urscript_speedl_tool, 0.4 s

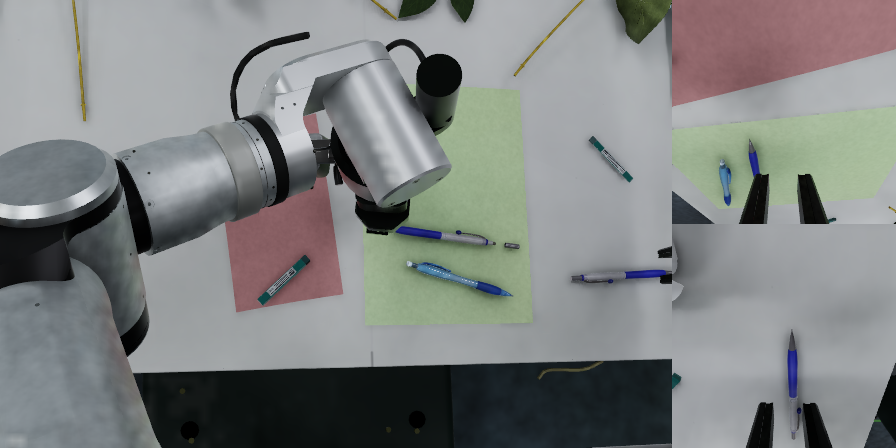R 559 799 78, -2 100 0, 5 0 -100, 21. L 209 789 160, 27 96 -3, 11 0 99, 21. Camera 860, 18 97 14, 98 -19 0

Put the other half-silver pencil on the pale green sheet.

speedl(in_tool([0.017, 0.002, 0.004, 0.01, 0.02, -0.03]), a=5) # right
rq_move(192) # right
speedl(in_tool([0.000, 0.000, 0.000, 0.00, 0.00, 0.00]), a=5) # left
rq_move(192) # left
